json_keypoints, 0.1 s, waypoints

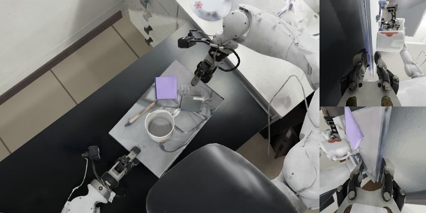R 384 -301 44, -10 70 -71, 12 -70 -70, 49. L 326 5 31, 18 -97 -14, 3 -14 99, 15. Camera 174 28 1206, 18 -15 -97, -63 -78 0
{"right": {"points": [396.7, -384.9, 128.9, 380.4, -276.9, 68.3, 388.6, -325.5, 19.3]}, "left": {"points": [303.8, 121.5, 48.0, 326.4, 2.4, 48.3, 325.4, 7.2, 13.9]}}

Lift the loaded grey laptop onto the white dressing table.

{"right": {"points": [396.5, -384.0, 134.3, 375.7, -276.7, 75.3, 385.1, -319.3, 28.9]}, "left": {"points": [300.2, 102.3, 50.7, 322.5, -15.9, 45.5, 321.8, -13.5, 25.6]}}
